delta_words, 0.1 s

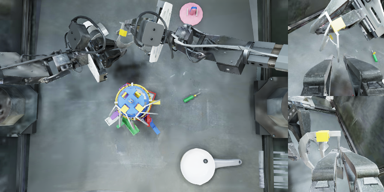R -41 547 231, -85 35 40, 24 -41 88, 2. L -63 570 171, 87 32 39, 47 -28 -84, 14. Camera 721, 0 100 6, 100 0 0

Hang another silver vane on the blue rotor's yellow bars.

R left 4 up 14 near 4 tipleft 2 close 2 L right 1 up 9 away 4 tipaway 1 tipright 1 close 14
